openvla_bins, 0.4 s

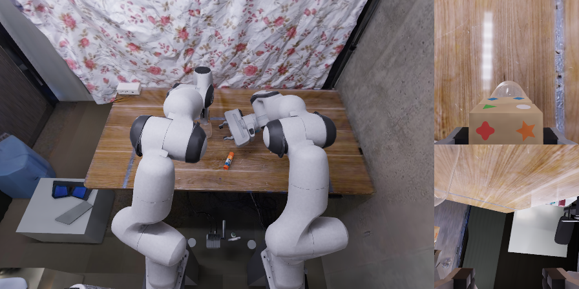R 32 -61 1199, -94 32 -7, 32 87 -38, 54. L -61 -156 1243, 0 57 82, 2 -82 57, 48. Camera 1128, -1 -56 -83

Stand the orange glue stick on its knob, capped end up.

136 138 128 151 143 84 182 128 128 128 129 128 127 232
